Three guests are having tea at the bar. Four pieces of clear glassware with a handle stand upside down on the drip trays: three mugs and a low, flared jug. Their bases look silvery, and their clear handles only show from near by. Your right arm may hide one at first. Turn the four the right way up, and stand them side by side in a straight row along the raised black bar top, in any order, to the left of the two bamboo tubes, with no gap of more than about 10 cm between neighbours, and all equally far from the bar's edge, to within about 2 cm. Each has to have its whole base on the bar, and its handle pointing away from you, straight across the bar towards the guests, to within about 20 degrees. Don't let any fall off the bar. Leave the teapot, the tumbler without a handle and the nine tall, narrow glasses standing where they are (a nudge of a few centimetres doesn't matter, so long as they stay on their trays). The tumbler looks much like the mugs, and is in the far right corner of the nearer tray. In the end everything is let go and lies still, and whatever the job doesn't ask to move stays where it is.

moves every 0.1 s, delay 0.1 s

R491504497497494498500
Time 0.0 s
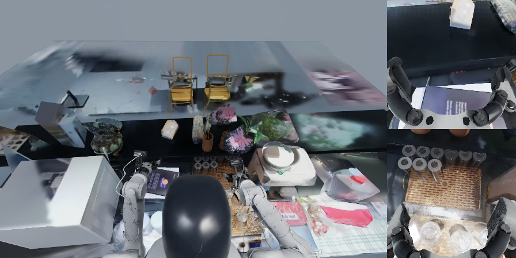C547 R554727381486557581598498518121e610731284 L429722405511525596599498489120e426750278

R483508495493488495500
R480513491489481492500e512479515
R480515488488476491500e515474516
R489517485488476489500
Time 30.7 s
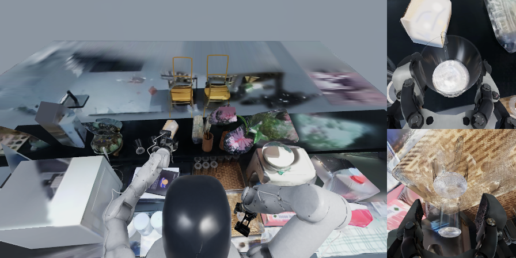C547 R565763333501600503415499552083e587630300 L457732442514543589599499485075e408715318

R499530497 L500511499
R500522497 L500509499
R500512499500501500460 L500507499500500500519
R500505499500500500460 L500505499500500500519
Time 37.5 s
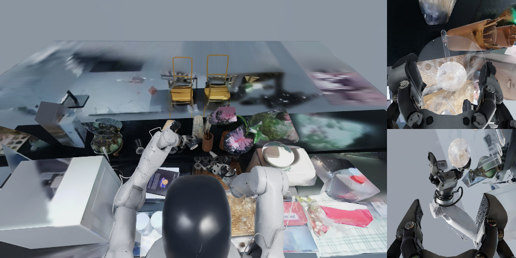C547 R515717396430492571457584467085e565648327 L490718432546567558584446496086e423698330

R509502485495501495500 L494518517523501523490
R506501488496500496500e505488491 L496521517523501523490
R504501494498500498500e507494495 L498524516522501521490
R503499499 L499527514520501519490
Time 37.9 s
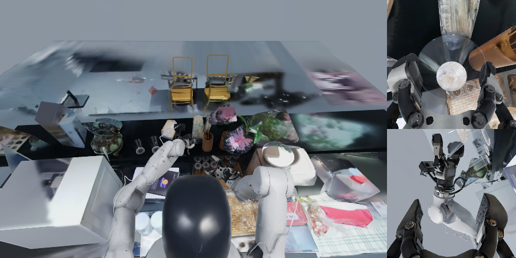C547 R517717391430499571461584463085e566643323 L487725440525555580597480483086e423702328

L501524511515501515490
L504520508511501511490
L503509505506501505490
L503502501
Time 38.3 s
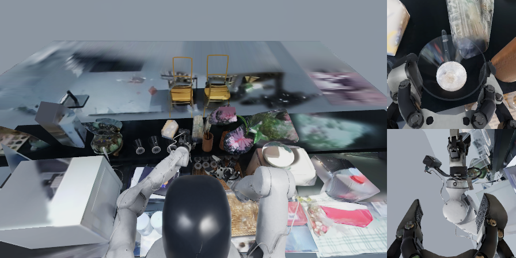C547 R517717391430499571461584463085e566643323 L486733443518545588598499481086e424706327

L502496501
L502496501
L502496501
L502496501
L502496501
L502497500
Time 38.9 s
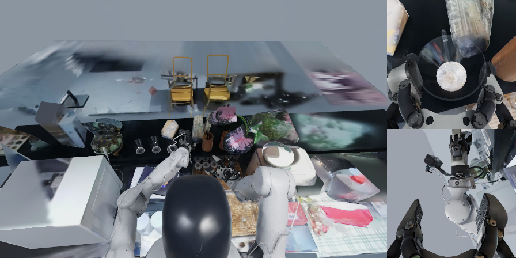C547 R517717391430499572461584463085e566643323 L487733443518545588598499480086e425707327

L501497500
L500498500
hold
hold
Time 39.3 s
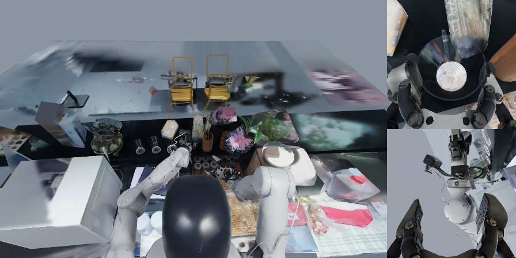C547 R517717391430499572461584463085e566643323 L487733443518544588598499480086e425707327

L499498501
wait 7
L500504500500497500490
L500508499500495500490
L503512497
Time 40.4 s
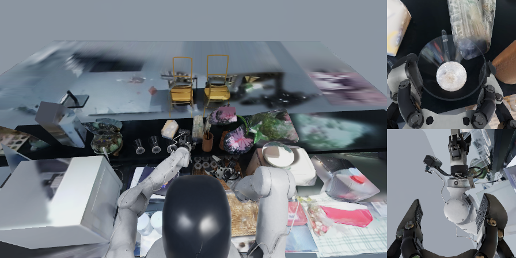C547 R517717391430499572461584463085e566643323 L486733444515544589599499484086e425707327

L503515497
L501514499
L503512498
L503508498499500500518
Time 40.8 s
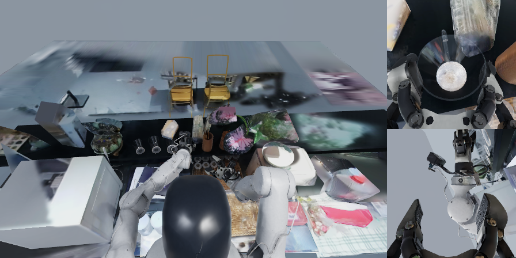C547 R517717391430499572461584463085e566643323 L486737443514544589599499485086e427709327

L503505498499500500518
L503504499500500500515
L502503499
L500500489
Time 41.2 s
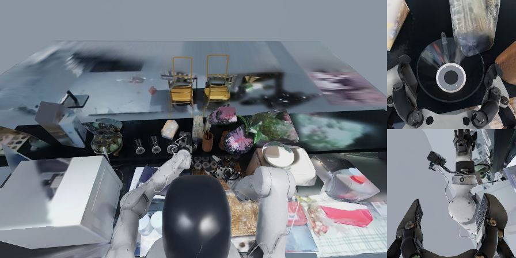C547 R517717391430499572461584463085e566643323 L486737444514543589599499485103e425709326

L498495480
L496490469
L496487463
L498488464
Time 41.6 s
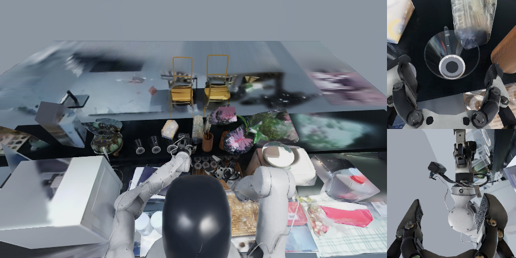C547 R517717391430499572461584463085e566643323 L484732433513544589599499486103e419710325

L498490467e483508491
L499494475e489510491
L500498481
L499501490
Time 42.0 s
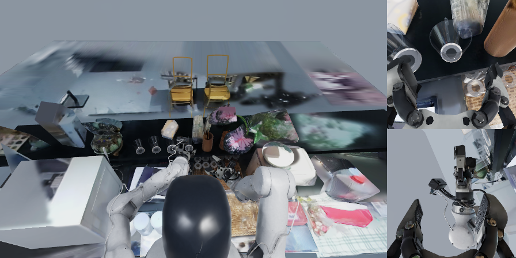C547 R517717391430499572461584463085e566643323 L484727423514543589599499485103e412711322

L500503496
L500505498
L500505498
L500505498
L500505498
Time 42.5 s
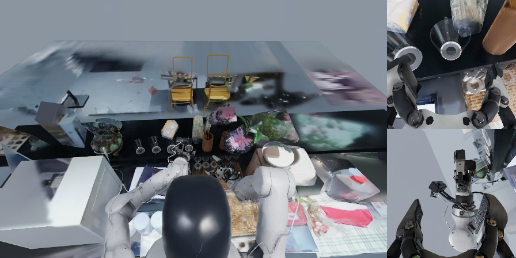C547 R517717391430499572461584463085e566643323 L484727422514543589599499485103e411711322

L500504499
L500502499
hold
hold
